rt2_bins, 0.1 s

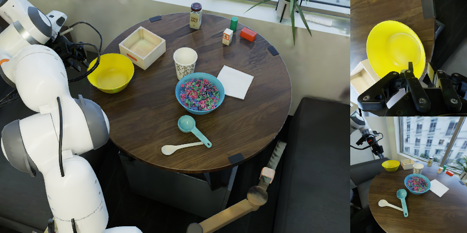R 544 371 119, 24 -37 -90, -45 78 -44, 32. Camera -111 -260 1074, 51 21 -83, 38 -92 0

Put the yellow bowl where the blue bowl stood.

0 128 124 128 127 129 139 163
